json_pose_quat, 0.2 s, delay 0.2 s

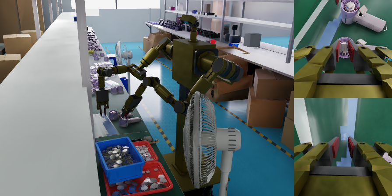R 587 -312 34, 1 -1 -100, -100 -3 -1, 23. L 469 -115 87, 33 -46 -82, -90 -40 -14, 18. Camera 949 1676 891, -32 -88 -34, -94 34 0
{"right": {"position": [0.587, -0.312, 0.034], "rotation": [0.001, -0.718, 0.696, -0.005], "gripper": 0.023}, "left": {"position": [0.469, -0.115, 0.087], "rotation": [0.100, 0.790, -0.537, 0.278], "gripper": 0.018}}

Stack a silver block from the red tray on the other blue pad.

{"right": {"gripper": 0.025}, "left": {"position": [0.469, -0.118, 0.084], "rotation": [0.101, 0.790, -0.537, 0.279], "gripper": 0.016}}
